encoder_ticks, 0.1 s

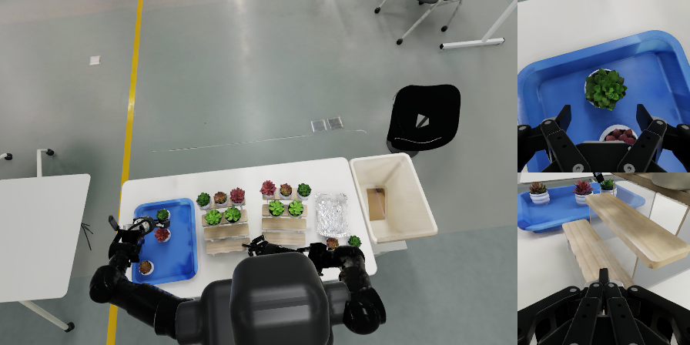R joints 32 -3 -14 58 -128 -29 -8, 256 74 68, 32 85 -42, 94 -35 0, 0. L joints -39 47 -14 -55 -79 27 12, 389 470 76, 41 -8 -91, -17 -98 0, 83. Camera 24 4 1356, 41 0 -91, -4 -100 -1
2417,2018,1884,2709,592,1716,1959,0,1608,2584,1886,1424,1149,2359,2190,83

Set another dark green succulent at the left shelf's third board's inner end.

2413,2017,1890,2709,587,1719,1962,0,1603,2564,1890,1454,1157,2354,2203,84
